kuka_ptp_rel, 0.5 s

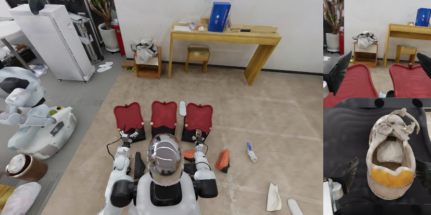R joints -44 72 19 33 28 32 0, 615 -448 153, 96 -23 -19, -23 -97 -1, 76. L joints 82 -64 -34 -124 -30 -4 0, 500 235 597, 96 -18 19, -20 -98 7, 94. Camera -128 24 1557, 64 -4 -77, -7 -100 0

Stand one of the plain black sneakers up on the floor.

R: PTP_REL {A1 -17.35, A2 -2.38, A3 1.41, A4 22.50, A5 -0.11, A6 -4.39, A7 7.26}
R: GRIP(93.2)
